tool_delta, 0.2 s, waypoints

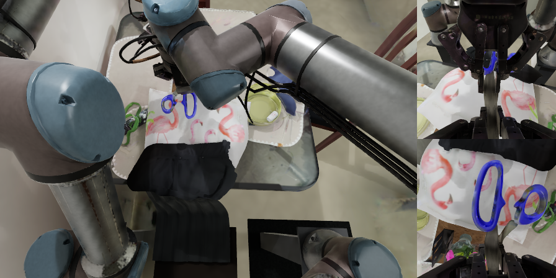R -74 472 385, -7 94 33, -98 0 -21, 22. L -89 475 437, 16 77 -62, -97 1 -24, 16. Camera 760, 0 92 39, 100 0 0

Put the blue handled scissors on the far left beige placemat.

R500500500500500500478 L499502500499500499484
